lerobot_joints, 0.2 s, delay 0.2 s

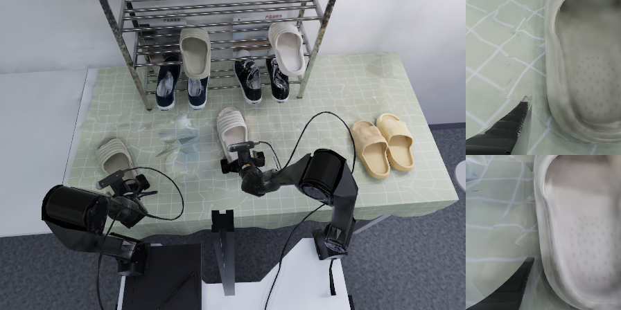R joints 58 109 -42 75 -39 -35, 310 -46 36, 76 10 -65, 14 -99 1, 99. L joints -18 85 -1 -56 -44 7, 225 361 37, 65 40 -65, 52 -85 -1, 100. Camera -148 11 907, 47 -3 -88, -7 -100 0
{"right_j1.pos": 57.9, "right_j2.pos": 109.1, "right_j3.pos": -42.4, "right_j4.pos": 75.1, "right_j5.pos": -38.6, "right_j6.pos": -34.6, "right_grip.pos": 99, "left_j1.pos": -17.9, "left_j2.pos": 84.8, "left_j3.pos": -1.4, "left_j4.pos": -56.5, "left_j5.pos": -44.3, "left_j6.pos": 7.3, "left_grip.pos": 99}

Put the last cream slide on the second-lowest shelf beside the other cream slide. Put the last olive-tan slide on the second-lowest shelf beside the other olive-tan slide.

{"right_j1.pos": 54.4, "right_j2.pos": 112.7, "right_j3.pos": -45.8, "right_j4.pos": 71.3, "right_j5.pos": -36.2, "right_j6.pos": -32.9, "right_grip.pos": 96, "left_j1.pos": -8.3, "left_j2.pos": 94.6, "left_j3.pos": -5.2, "left_j4.pos": -40.8, "left_j5.pos": -46.4, "left_j6.pos": -1.2, "left_grip.pos": 95}
